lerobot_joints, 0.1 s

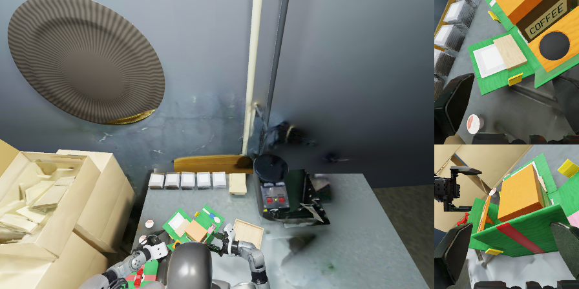R joints -14 -20 -11 -33 45 70 42, 223 -38 123, 35 89 -28, 64 -44 -62, 81. L joints -60 112 -93 -33 -31 -17 2, 231 159 113, 60 -56 -57, -79 -32 -52, 79. Camera -50 -46 1071, 66 -4 -75, -4 -100 1
{"right_j1.pos": -13.8, "right_j2.pos": -20.3, "right_j3.pos": -10.5, "right_j4.pos": -33.4, "right_j5.pos": 45.4, "right_j6.pos": 70.1, "right_j7.pos": 42.3, "right_grip.pos": 99, "left_j1.pos": -60.3, "left_j2.pos": 112.1, "left_j3.pos": -92.8, "left_j4.pos": -32.9, "left_j5.pos": -31.2, "left_j6.pos": -16.8, "left_j7.pos": 2.2, "left_grip.pos": 97}

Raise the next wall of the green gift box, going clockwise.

{"right_j1.pos": -13.9, "right_j2.pos": -20.1, "right_j3.pos": -10.4, "right_j4.pos": -33.3, "right_j5.pos": 45.4, "right_j6.pos": 69.8, "right_j7.pos": 42.5, "right_grip.pos": 100, "left_j1.pos": -63.2, "left_j2.pos": 109.7, "left_j3.pos": -89.4, "left_j4.pos": -34.8, "left_j5.pos": -35.0, "left_j6.pos": -10.9, "left_j7.pos": 0.4, "left_grip.pos": 98}
